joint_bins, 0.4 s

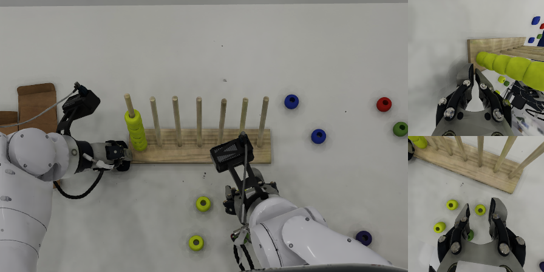R joints -51 -68 33 -90 -55 34 49, 457 -50 49, 56 19 -81, 31 -95 -1, 41. L joints 30 -81 -79 -22 39 -22 -62, 544 159 18, 21 -64 -74, -7 -77 64, 0. Camera 190 40 1052, 35 -3 -94, -8 -100 0

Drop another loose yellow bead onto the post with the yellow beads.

122 126 134 130 122 123 128 92 128 128 128 128 128 128 128 0
